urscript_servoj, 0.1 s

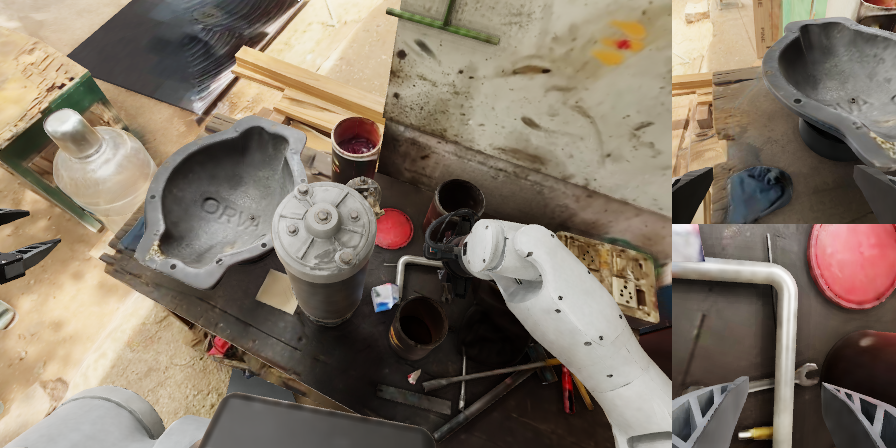R joints -58 -36 49 -117 -28 42 78, 405 -179 96, 29 14 -95, 95 2 30, 40. L joints 145 -44 -170 -99 -33 29 -78, 258 511 275, 73 -39 -57, -47 -88 0, 80. Camera 86 -7 797, 46 8 -89, 18 -98 0
servoj([-1.0129, -0.6309, 0.8627, -2.0356, -0.4839, 0.7323, 1.3560]) # right
rq_move(125) # right
servoj([2.5323, -0.7617, -2.9753, -1.7345, -0.5749, 0.5138, -1.3682]) # left
rq_move(0) # left

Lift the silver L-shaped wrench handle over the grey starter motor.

servoj([-1.0248, -0.6826, 0.7977, -1.9367, -0.4855, 0.6689, 1.2562]) # right
rq_move(150) # right
